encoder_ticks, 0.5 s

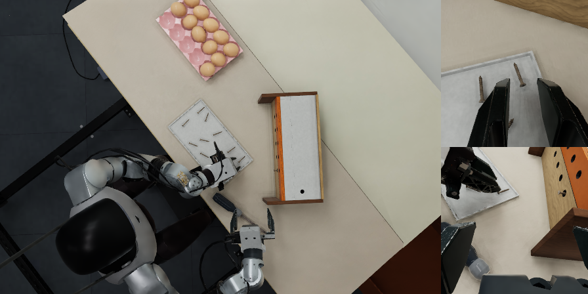R joints -7 -48 -10 -16 23 23 56, 282 -163 113, 50 71 -49, 85 -50 16, 82. L joints -33 3 -35 -8 -50 50 63, 321 -30 36, 79 -12 -60, -15 -99 -1, 23. Camera 288 -3 1221, 2 3 -100, 83 -56 0
1971,1502,1934,1861,2313,2310,2690,82,1677,2081,1646,1962,1475,2618,2765,23

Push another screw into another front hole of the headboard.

1971,1502,1934,1861,2313,2310,2690,82,1698,2071,1643,1947,1477,2613,2785,24
